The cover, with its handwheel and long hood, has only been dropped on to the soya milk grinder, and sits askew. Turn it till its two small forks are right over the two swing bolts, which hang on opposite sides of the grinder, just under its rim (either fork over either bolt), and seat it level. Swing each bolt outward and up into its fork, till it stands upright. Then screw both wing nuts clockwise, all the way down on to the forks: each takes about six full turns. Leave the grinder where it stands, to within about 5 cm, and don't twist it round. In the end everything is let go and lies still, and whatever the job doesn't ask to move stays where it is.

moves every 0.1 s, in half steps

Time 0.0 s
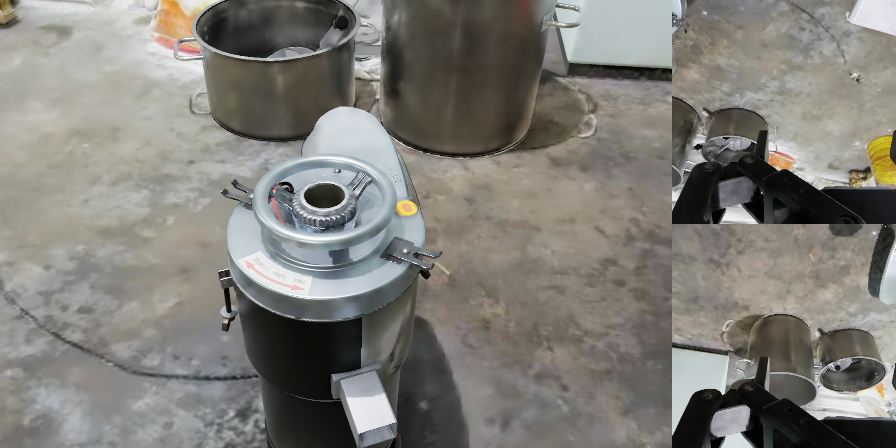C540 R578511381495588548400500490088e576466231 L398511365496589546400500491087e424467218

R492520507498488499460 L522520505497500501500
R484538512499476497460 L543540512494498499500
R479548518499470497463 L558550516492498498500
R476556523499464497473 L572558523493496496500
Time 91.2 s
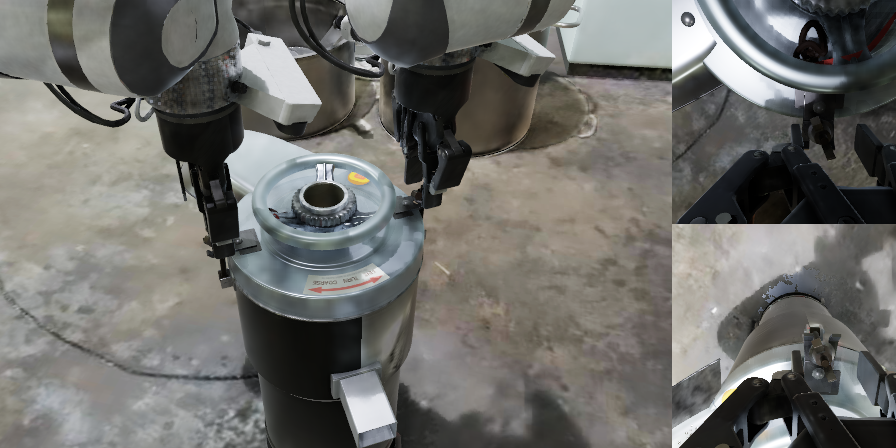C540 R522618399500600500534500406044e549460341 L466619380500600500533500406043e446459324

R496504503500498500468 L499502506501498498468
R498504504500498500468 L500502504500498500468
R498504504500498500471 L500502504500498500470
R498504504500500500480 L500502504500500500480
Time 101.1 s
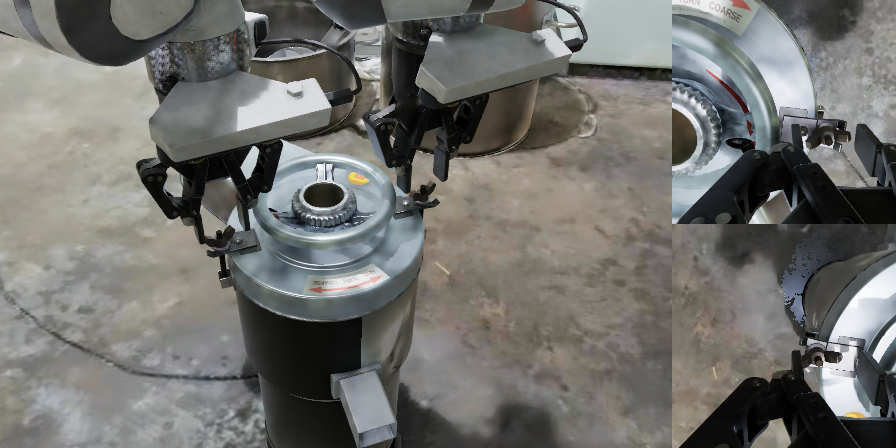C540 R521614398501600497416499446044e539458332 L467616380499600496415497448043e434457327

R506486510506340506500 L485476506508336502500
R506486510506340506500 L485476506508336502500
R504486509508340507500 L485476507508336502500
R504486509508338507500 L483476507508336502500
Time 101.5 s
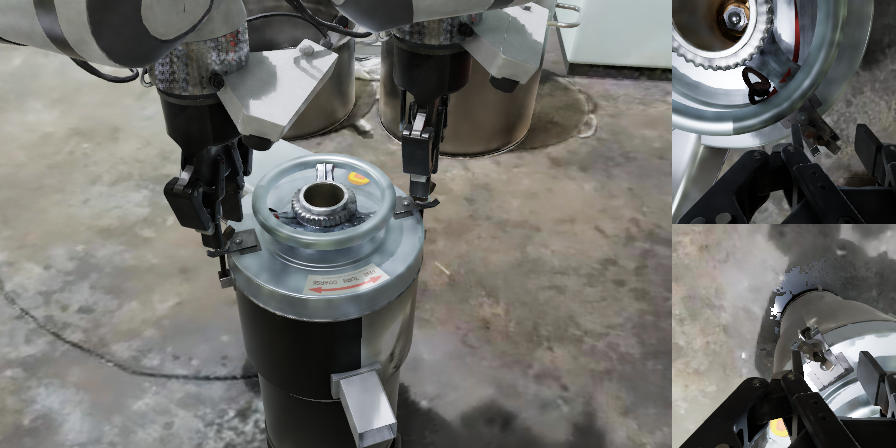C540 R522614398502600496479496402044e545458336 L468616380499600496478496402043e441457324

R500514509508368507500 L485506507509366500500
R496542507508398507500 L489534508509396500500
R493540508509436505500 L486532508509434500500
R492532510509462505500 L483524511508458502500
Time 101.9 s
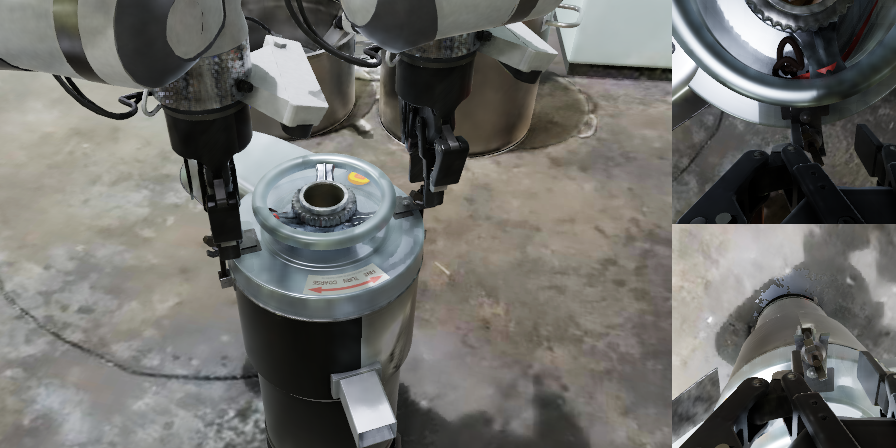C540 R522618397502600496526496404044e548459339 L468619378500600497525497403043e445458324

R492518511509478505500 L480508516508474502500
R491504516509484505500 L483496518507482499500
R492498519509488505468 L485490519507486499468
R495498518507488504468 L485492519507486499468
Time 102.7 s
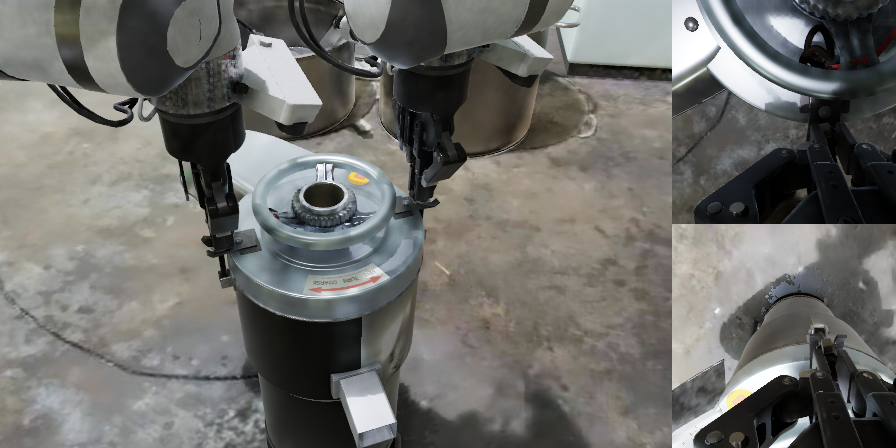C540 R521619399500600500530500405013e549461341 L467620381500600499530499404014e446460325

R497504494500580500500 L499496497502578501500
R497504494500596500500 L499496497500596500500
R495504493498594499500 L501496498501594498500
R495504493498586499500 L500496500501586498500
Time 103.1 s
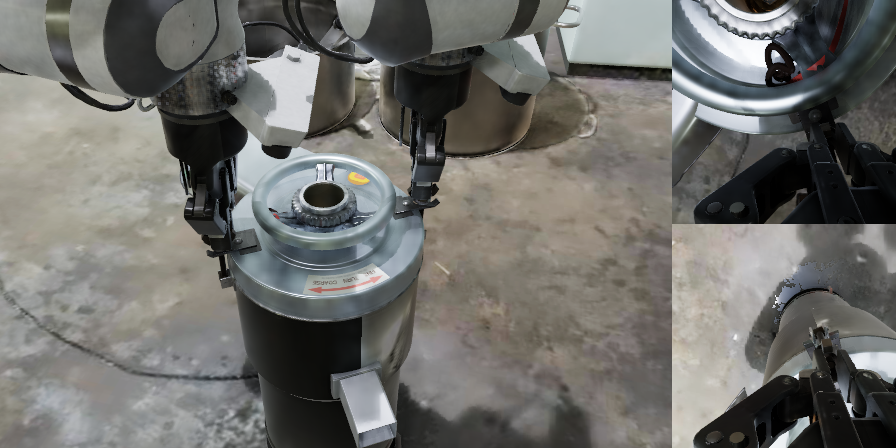C540 R521619400499600501490501401013e546461340 L467620381499600499489499401014e445460326

R493504492498580499500 L502496501501580498500
R494504490498576499500 L502496501501576498500
R492504489498574499500 L503496504502574496500
R491504488498574499500 L503496504502574496500
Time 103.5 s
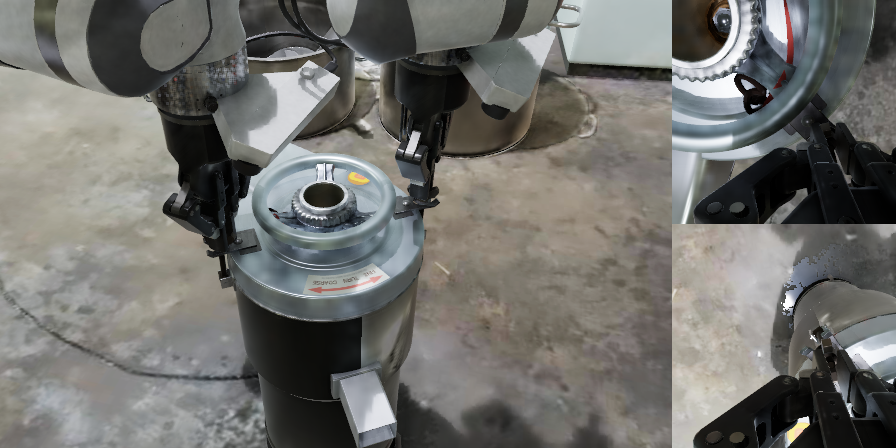C540 R521619400499600501455501410013e544461339 L467620380499600499455499411014e442459327

R491504488498574499500 L504496505502574496500
R489504487496574498500 L506496506502574496500
R489504487496574498500 L506496506502574496500
R487504486496574500500 L506496506502574496500
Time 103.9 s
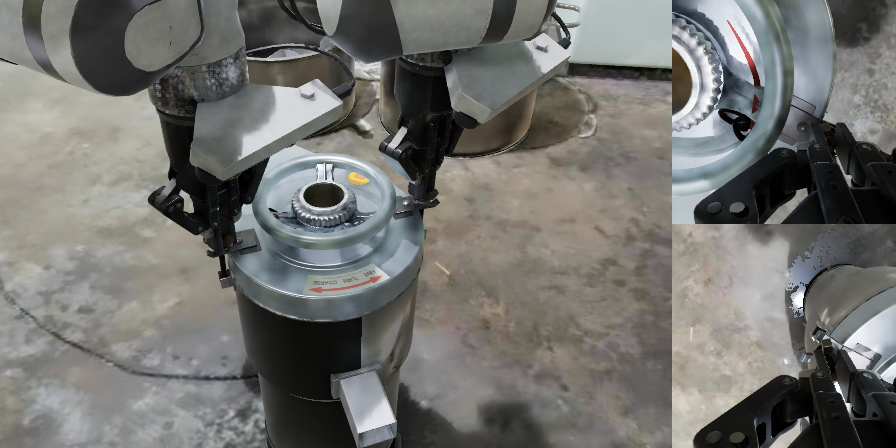C540 R521619400500600502428501431013e541461337 L466620380499600499428498431014e439459328

R487504486496574500500 L508496507502574496500
R487504486496574500500 L507496508502574496500
R500500500500500500500 L500500500500500500500
R500500500500500500500 L500500500500500500500
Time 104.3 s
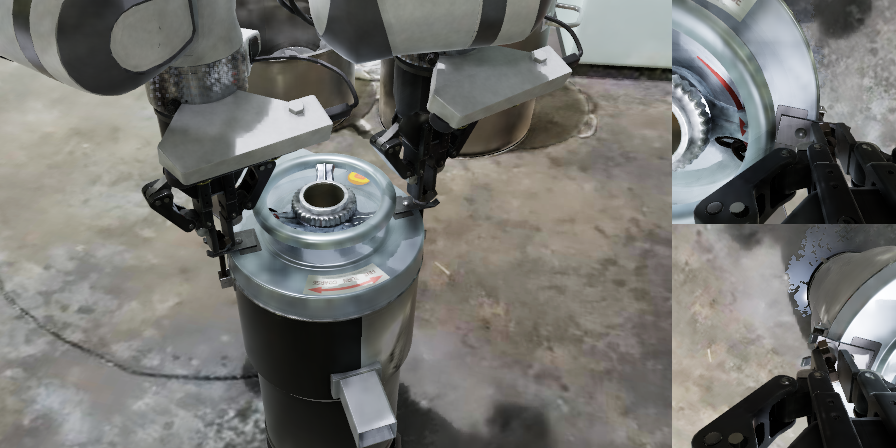C540 R521619400500600502417501445015e538461336 L466620380499600499415499447014e437459329

hold
hold
R500500500500498500532 L504496505
R500500500500492500532 L508492511501504498500
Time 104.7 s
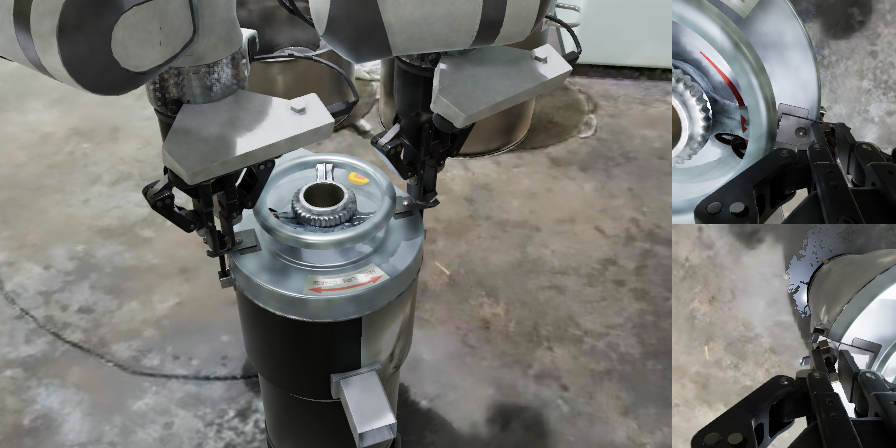C540 R521619400500600502418501443021e539461336 L466620380499600499416499446014e437459329

R500496500500492500530 L508492511501522498500
R500492500500494500521 L508492511501540498500
R500470500500496500512 L508492511501554498500
R498450499 L508492511501562498500
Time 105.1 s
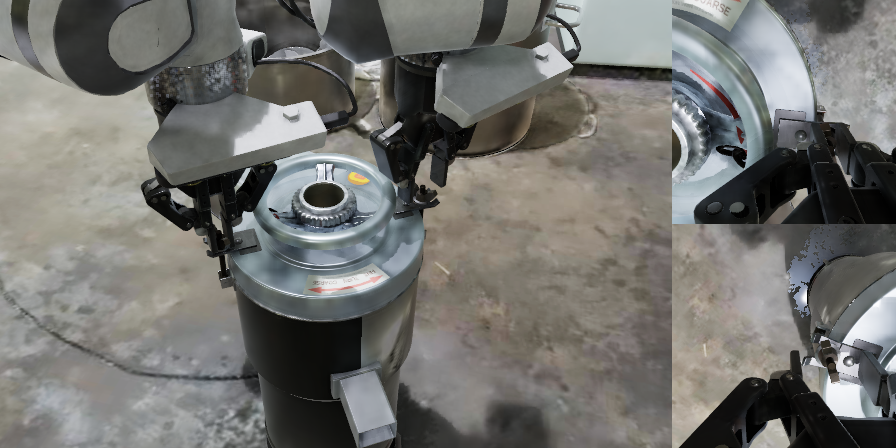C540 R521618400500600503420502441046e539461335 L466620380499600499408499460014e436460329

R510422503500498500514 L508494511501580498500
R520400502497500501514 L508494511501598498500
R520410493497502501511 L509494512501582498500
R534412489 L509494512501586498500
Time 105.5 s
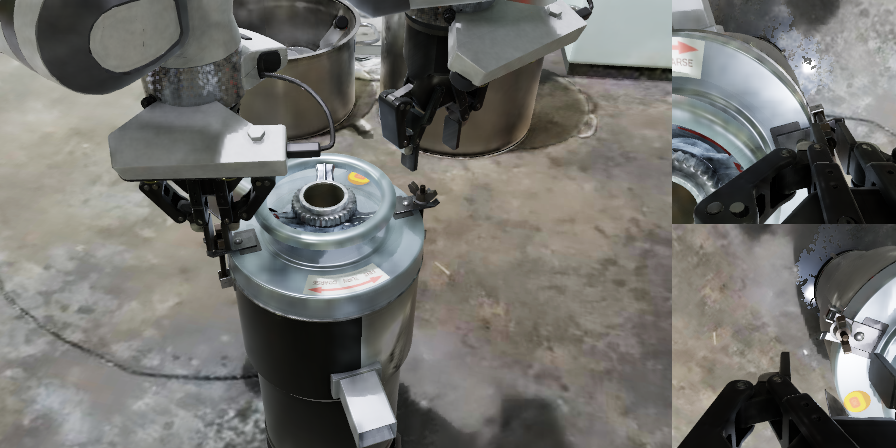C540 R524609404500600505421503439060e543456331 L466620380499600500400499500014e433460330

R545416488 L510494510501594498500
R542432486496504500500 L510494510501584498500
R526450482496504500500 L510494510500594500500
R510466478495504502500 L510494510500606500500
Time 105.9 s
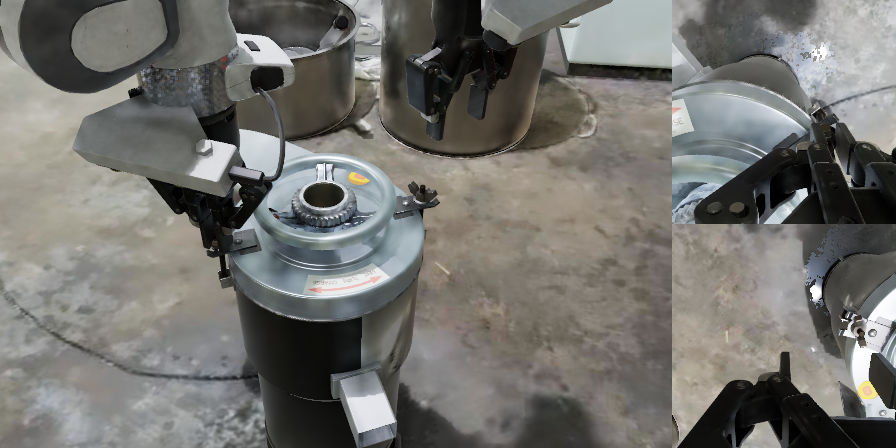C540 R530601406500600505420503440060e548452327 L465620380500600500409500542014e429460332

R499480477493502501500 L510494510500620500500
R496486477494502499500 L511494508500626500500
R497486480 L511494508500608500500
R496486482 L512494507500590500500
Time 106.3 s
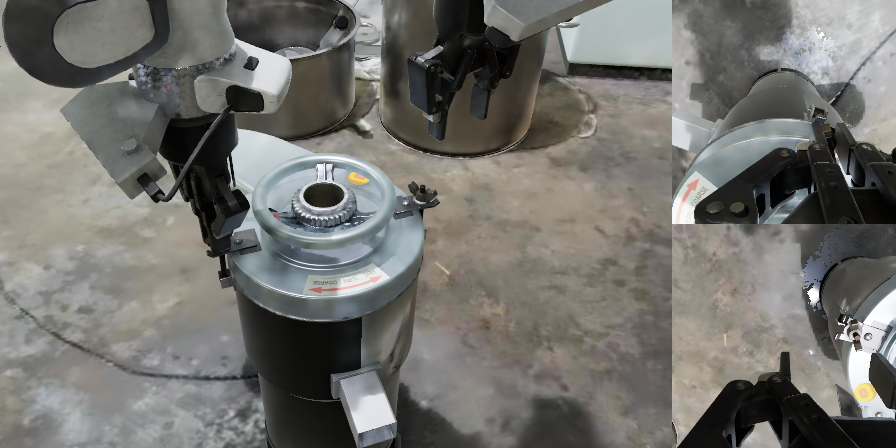C540 R530600404500600503420502439060e549451326 L465620381500600500445500584014e424461333

R496486486 L507468504500542500530
R499488490 L504448502500508500530
R500492496 L502440501500490500528
R502498496 L488450500500446504520
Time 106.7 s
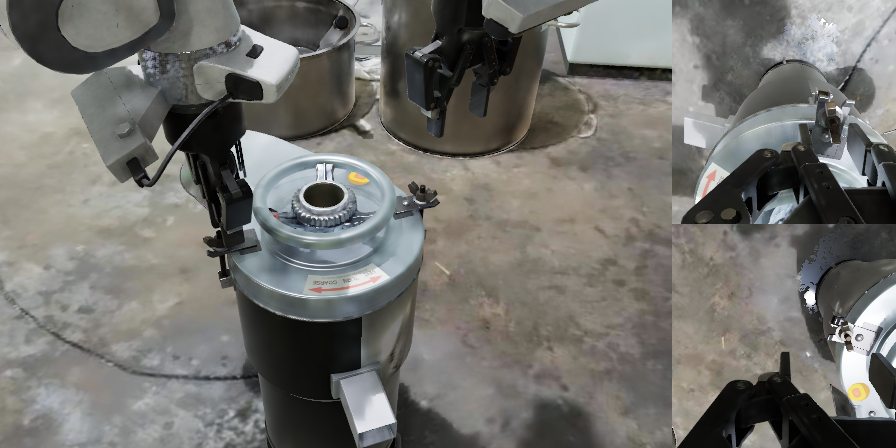C540 R529598403500600502420501440060e550450324 L468616381503600500450502586037e422460332

L477462496499404506511
L476474494498372508500
R501502503 L481480494498358508500
R500502504 L486482497499352506500
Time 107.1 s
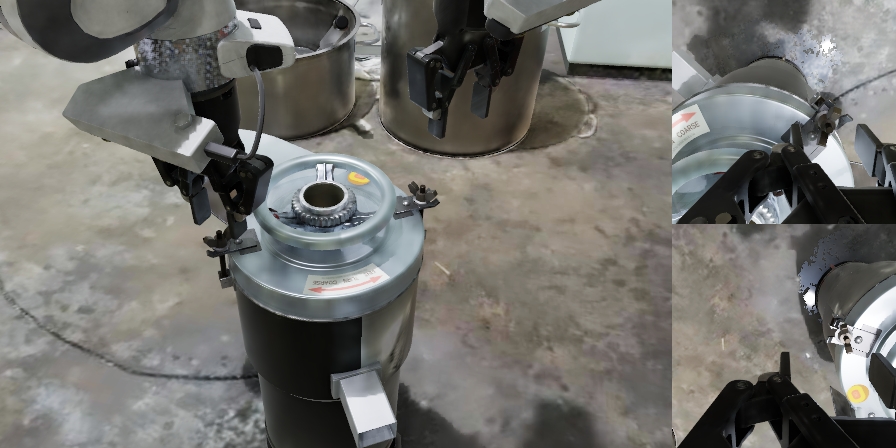C540 R530598402500600502420501440060e550450324 L467615381501600499409502541044e426457329

R500502504 L489480499500348504500
R500502504 L490480501503346504500
R500502504 L490480501504346502500
R500502504 L491482500504346502500
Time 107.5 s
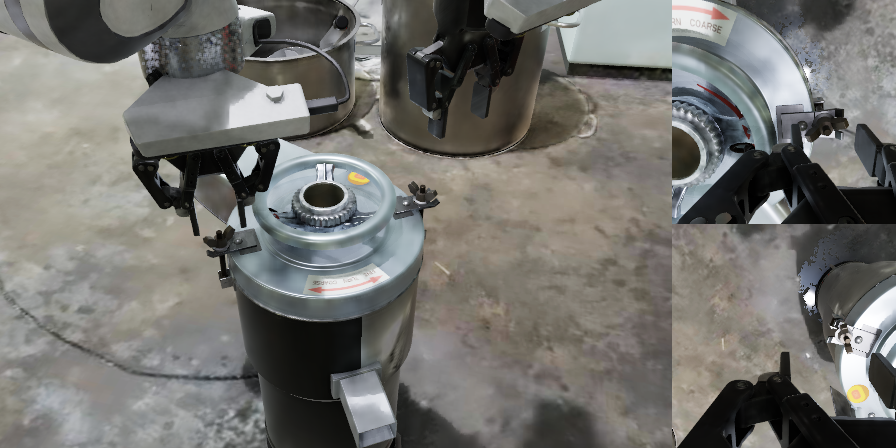C540 R530598402500600502420501440060e550450324 L466615381500600498407500464044e433456326

R500502504 L491482500504346502500
R500502504 L491482500504346502500
R500502504 L494482499504346502500
R500502504 L496482500504346502500
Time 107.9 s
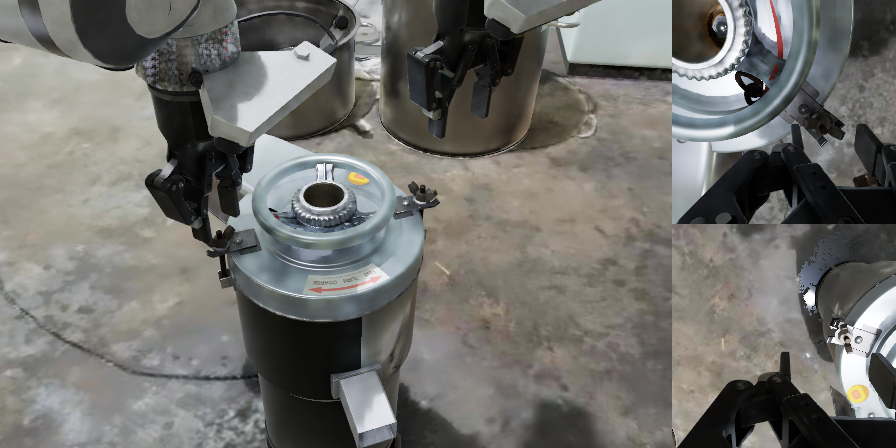C540 R530598402500600502420501440060e550450324 L466614381500600499460499408044e439456323

R500502504 L496482500504346502500
R500502504 L498498499503382499500
R500502504 L498510499503420499500
R500502504 L498522499503452499500
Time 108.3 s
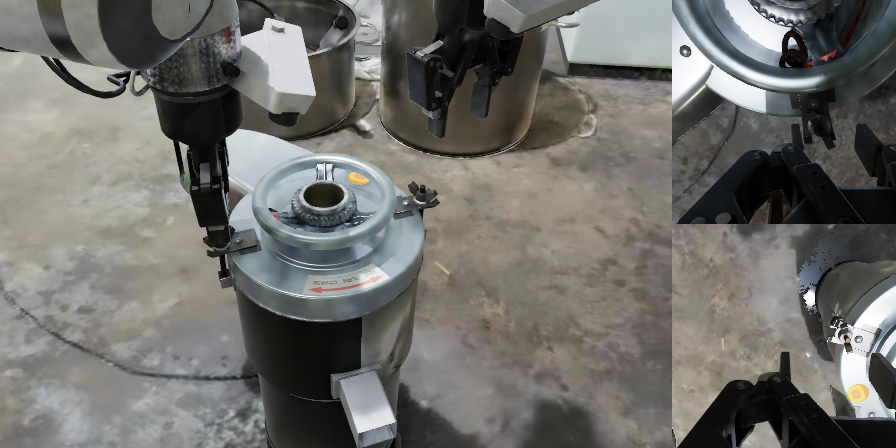C540 R530598402500600502420501440060e550450324 L467615380500600499517499401044e444456321

R500502504 L495528502502468501500
L495530504502478501500
L496526507500482500500
L500518509503488499500
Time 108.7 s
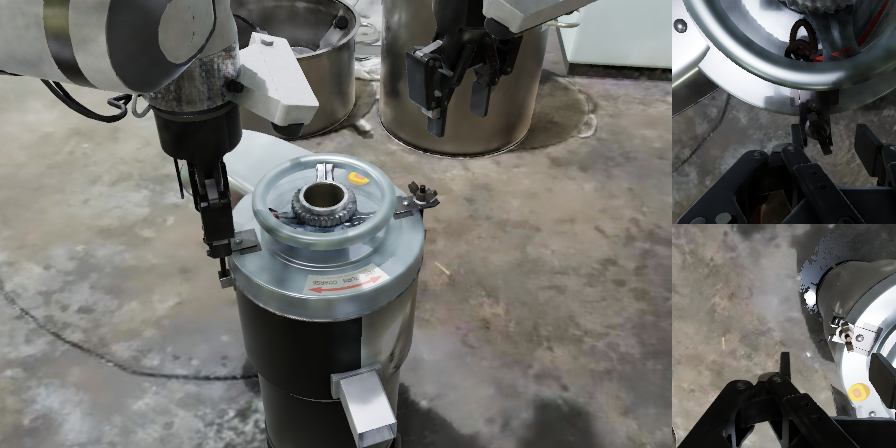C540 R530598403500600502420501440060e550450324 L466619379499600499528499404044e446458323

L500508512503492499500
L503502511
L503498511
L503498511
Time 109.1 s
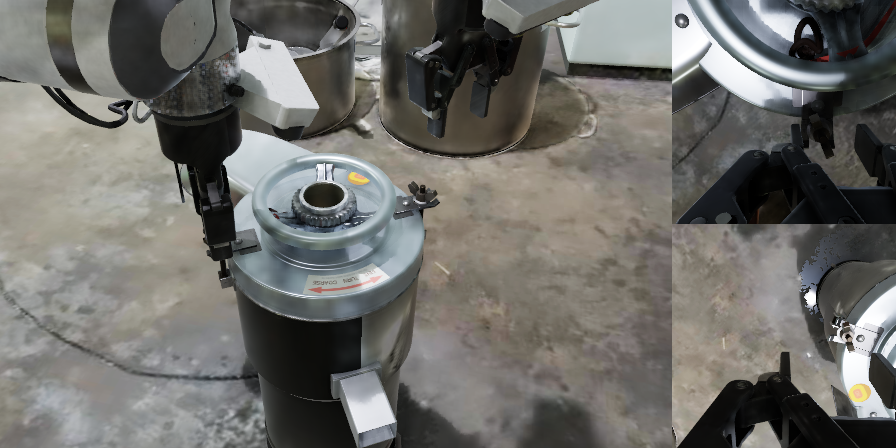C540 R530599403500600502420501440060e550450324 L466619380500600500530500405044e446459324

L501498510501496498468
L501498510500496500468
L501498510500496500470
L501498507500498500480
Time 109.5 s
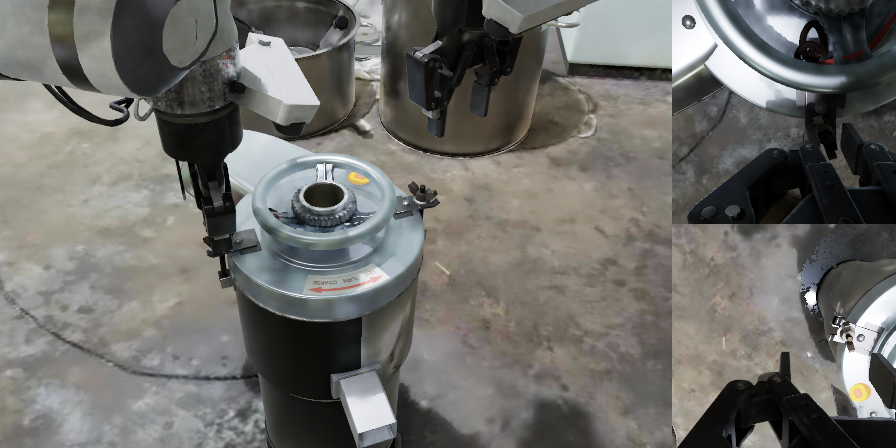C540 R530599403500600502420501440060e550450324 L466619381500600500531500405019e446459324

L500500504500524500488
L503502499500552500500
L503502499500580500500
L504502500500596500500
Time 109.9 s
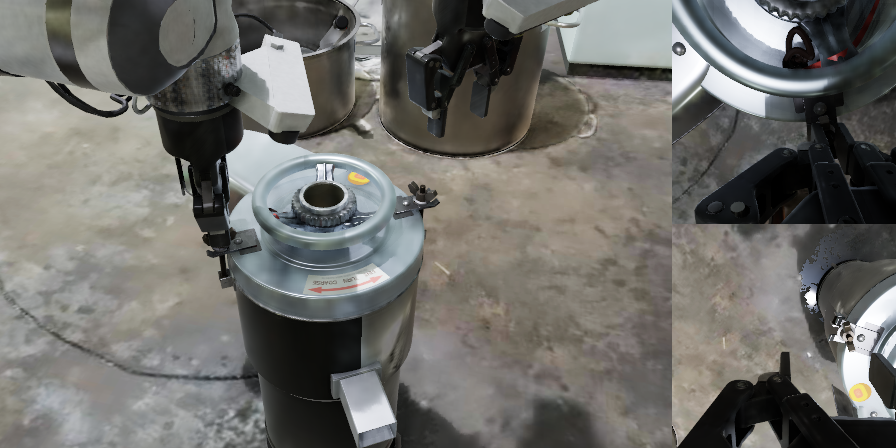C540 R530599403500600502420502440060e550450325 L466619381499600500509500400013e445459324

L504502500498594499500
L506502501498586499500
L506502501500580500500
L508502502500576500500
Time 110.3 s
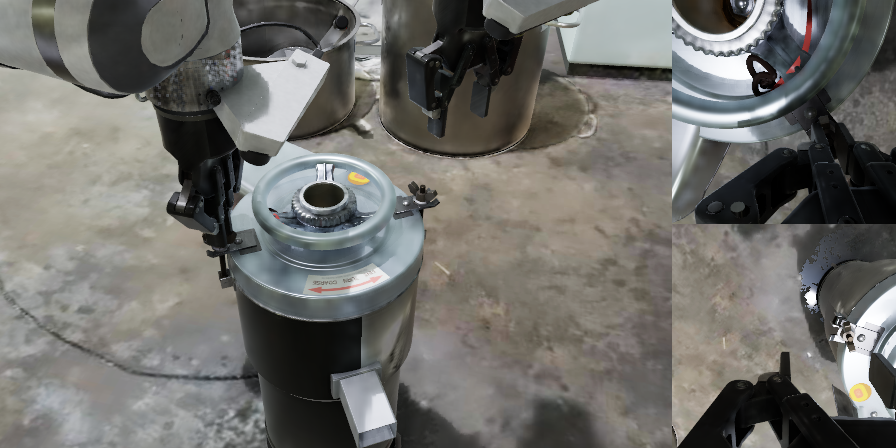C540 R530599403500600502420502440060e550450325 L466619381499600500468500405013e442459326

L508502502501574498500
L508502502499574497500
L510502503499574497500
L510502503499574497500
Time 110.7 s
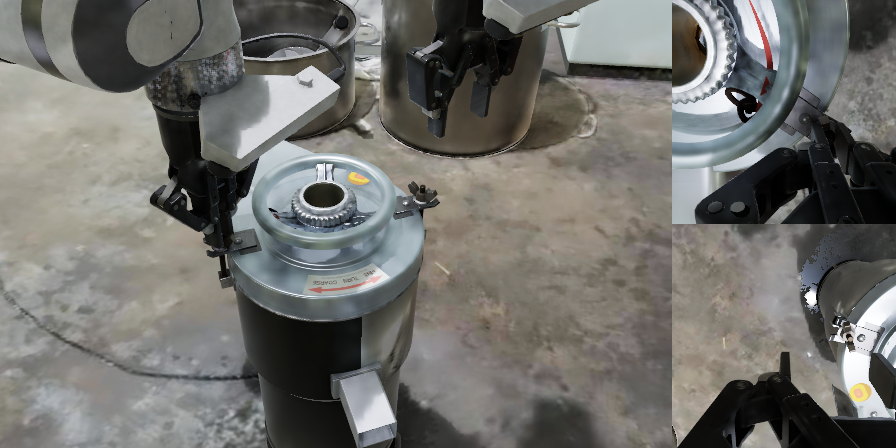C540 R530599403500600502420502440060e550450325 L466619381499600500438499421013e440459327

L510502503501574498500
L510502503501574498500
L510502503501574498500
L511502504501574498500
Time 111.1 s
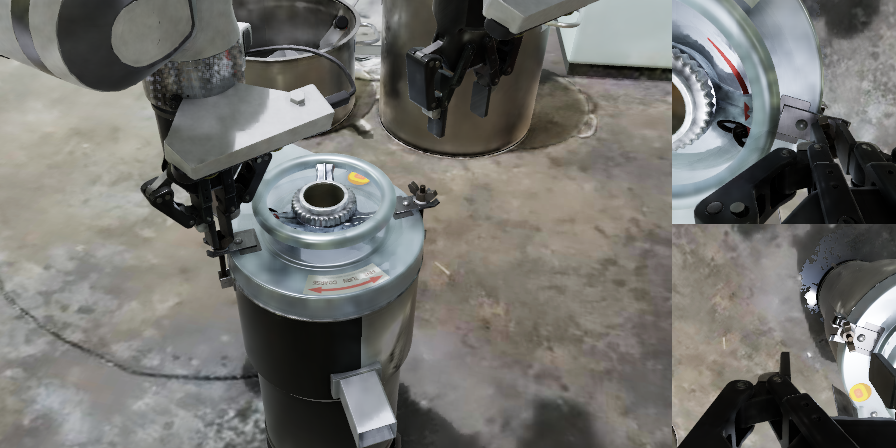C540 R530599403500600502420502440060e550450325 L466619381499600500417499444015e437459328

L500500500500500500500
L500500500500500500500
hold
hold
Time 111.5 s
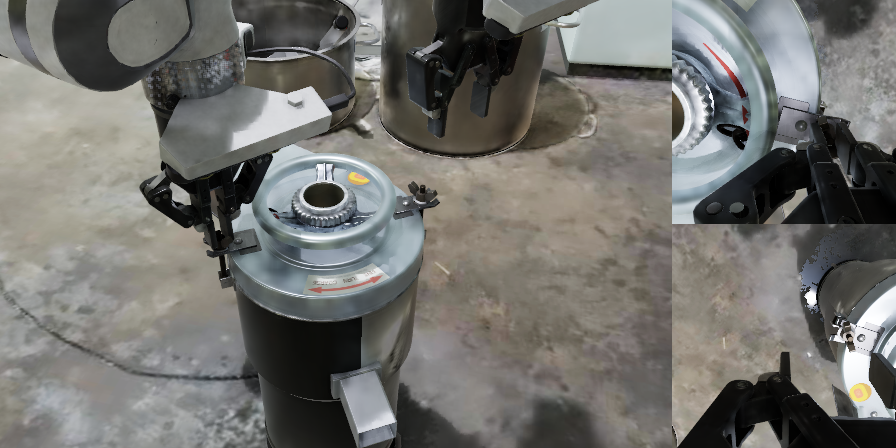C540 R530599403500600502420502440060e550450325 L466619381500600500416500445015e437459328

hold
L500500500500498500531
L500500500500492500531
L500496500500492500531
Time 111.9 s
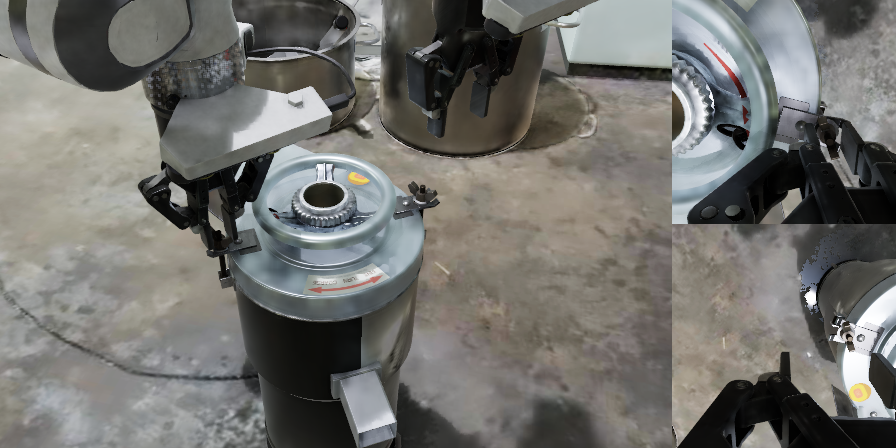C540 R530599403500600502420501440060e550450325 L466619381500600500417500445027e437459328

L500492500500492500522
L500470500500494500514
L500450500500494500505
L487420495500496500514
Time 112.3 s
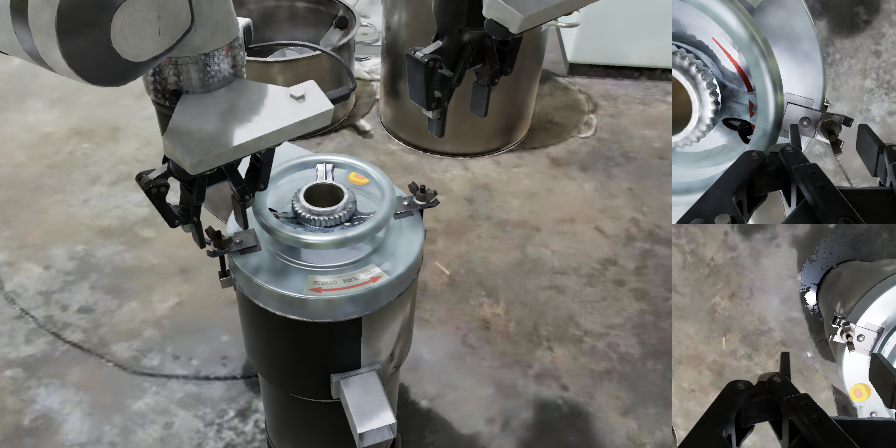C540 R530599403500600502420501440060e550450325 L466617382500600500418500443046e436458327

L474396486499496502514
L453384477499498502514
L432380465499500502508
L439410462
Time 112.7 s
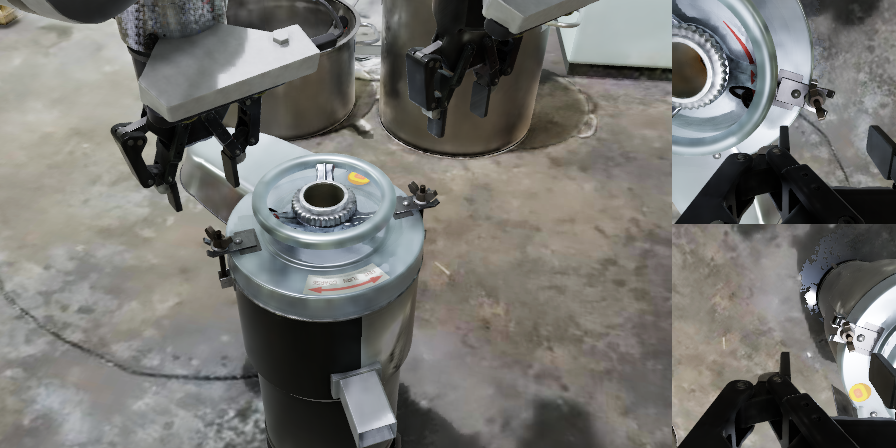C540 R530599403500600502420501440060e550450325 L462604382500600502419501442060e432451318

L451442464
L472468469
L485484473
L489490478
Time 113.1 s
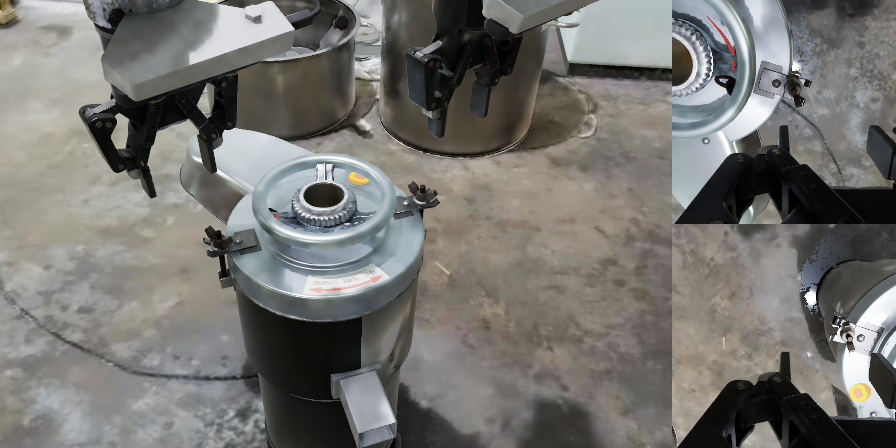C540 R530599403500600502420501440060e550450325 L459600380500600502419501442060e430447311

L490490481
L489488487
L491488491
L494490494
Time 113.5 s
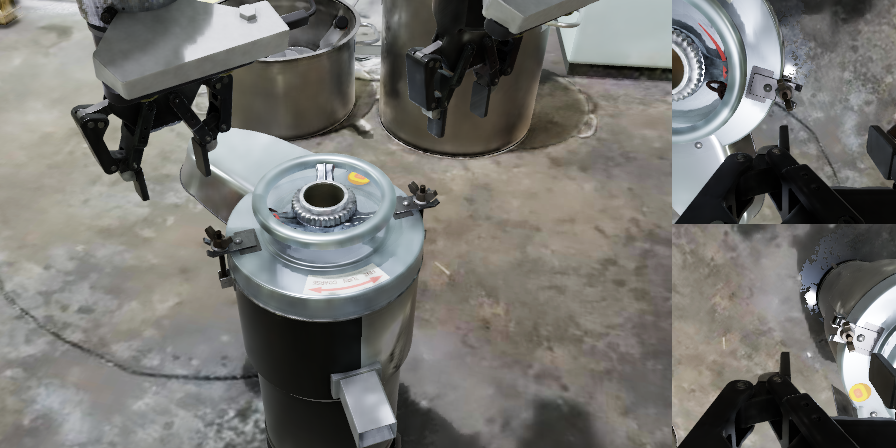C540 R530599403500600502420501440060e550450325 L458599378499600500419500442060e429447310

L499496497
L500500500
hold
L501504503
L501504503
L501504503
L501504503
L501504503
L501504503
L501504503
L501504503
L501504503
L501504503
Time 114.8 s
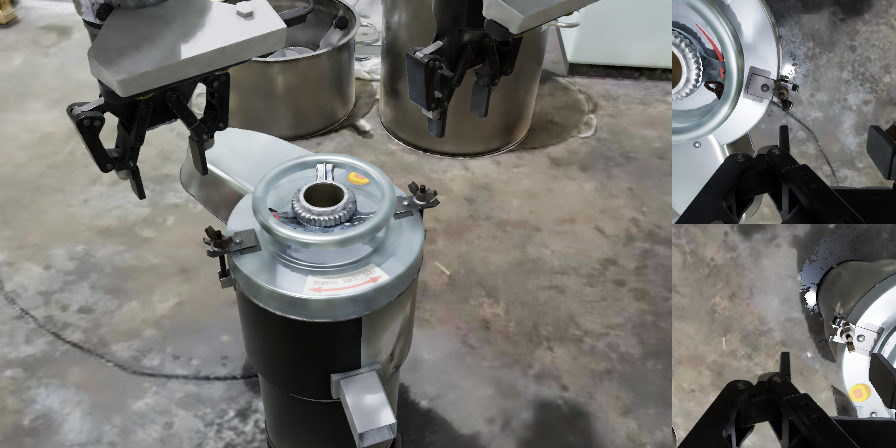C540 R530599403500600502420501440060e550450325 L457599378499600500418499442060e429446309

L503502504
L503502504
L502500505
L502500505
hold
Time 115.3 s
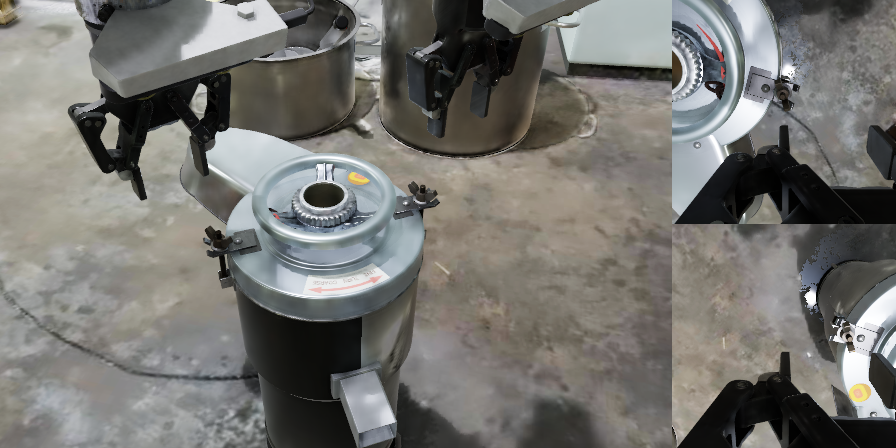C540 R530599403500600502420501440060e550450325 L457599378499600500418500442060e429446309

hold
hold
hold
hold
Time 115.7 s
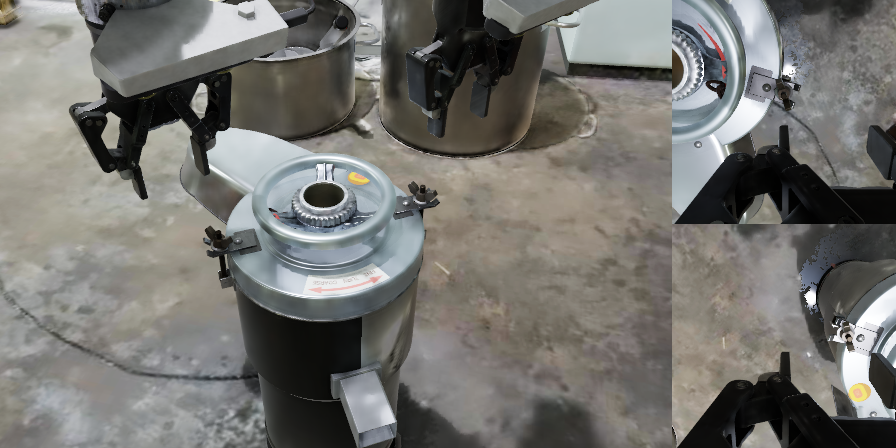C540 R530598403500600502420501440060e550450324 L458599378499600500419500442060e429446310

hold
hold
hold
hold
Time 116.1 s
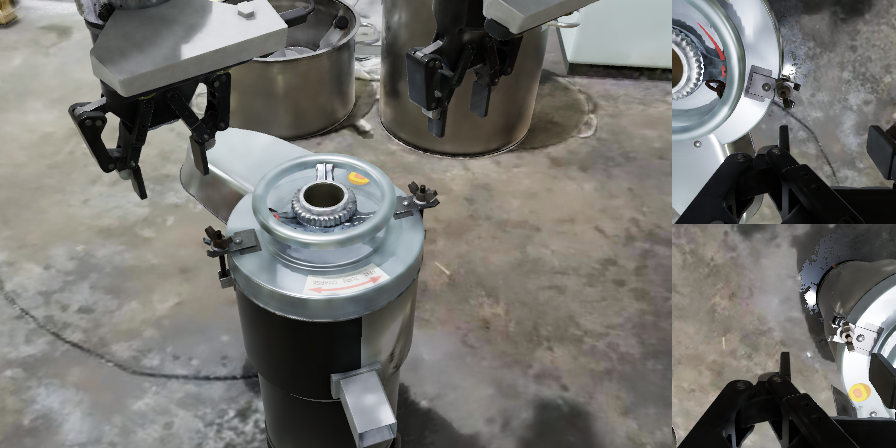C540 R530598403500600502420501440060e550450324 L457599378499600500419500442060e429446310

hold
hold
hold
hold
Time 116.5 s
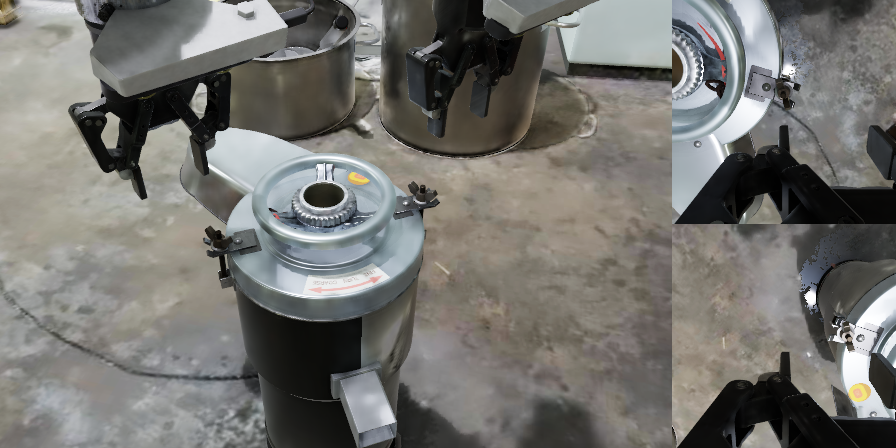C540 R530598403500600502420501440060e550450324 L457599378499600500419500442060e429446310

done
